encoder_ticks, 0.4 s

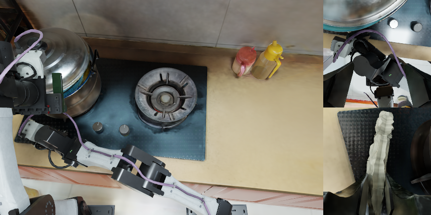R joints 68 149 115 6 8 -10, 286 390 35, 47 76 -45, 89 -41 22, 25. L joints 12 84 110 -88 6 9, 270 275 314, 48 -1 -88, 2 -100 2, 87. Camera -19 -36 895, 44 0 -90, 0 -100 0
2817,3740,3362,2118,2141,1931,25,2187,3009,3304,1049,2120,2152,87

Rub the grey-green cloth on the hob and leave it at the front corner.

2810,3662,3164,2170,2138,1926,0,2187,3009,3304,1049,2120,2152,87
